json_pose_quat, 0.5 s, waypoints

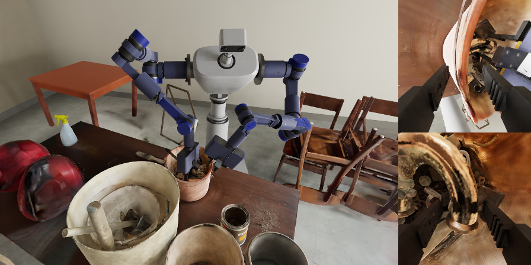R 574 -197 113, 16 -3 -99, 90 -40 16, 43. L 587 -90 183, -12 -48 -87, -21 -85 49, 35. Base. Camera 1305 -163 862, -83 2 -56, 2 100 0
{"right": {"position": [0.574, -0.197, 0.113], "rotation": [0.056, 0.836, 0.543, 0.057], "gripper": 0.043}, "left": {"position": [0.587, -0.090, 0.183], "rotation": [0.251, 0.961, -0.115, -0.031], "gripper": 0.035}, "base": [0.000, 0.000, 0.000]}

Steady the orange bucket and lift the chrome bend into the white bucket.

{"right": {"position": [0.575, -0.197, 0.107], "gripper": 0.044}, "left": {"position": [0.586, -0.093, 0.177], "gripper": 0.034}}
